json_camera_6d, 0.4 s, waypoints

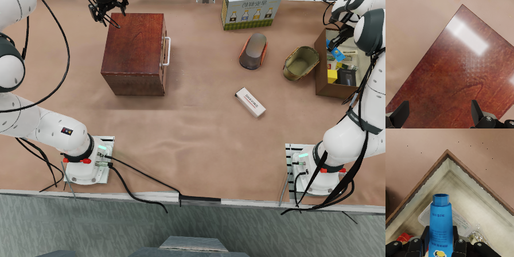R 740 -426 1217, -1 34 94, 85 -49 19, 36. L -324 -450 960, 0 34 94, 80 -57 20, 88. Camera 1080, 0 -34 -94
{"right": {"position": [0.740, -0.426, 1.217], "rotation": [-0.523, -0.804, 0.284, 0.852, -0.488, 0.188], "gripper": 0.036}, "left": {"position": [-0.324, -0.450, 0.960], "rotation": [-0.603, -0.749, 0.274, 0.798, -0.568, 0.202], "gripper": 0.088}}

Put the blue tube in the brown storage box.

{"right": {"position": [0.749, -0.424, 1.229], "rotation": [-0.520, -0.801, 0.295, 0.854, -0.489, 0.179], "gripper": 0.000}, "left": {"position": [-0.324, -0.450, 0.960], "rotation": [-0.603, -0.749, 0.274, 0.797, -0.569, 0.202], "gripper": 0.088}}
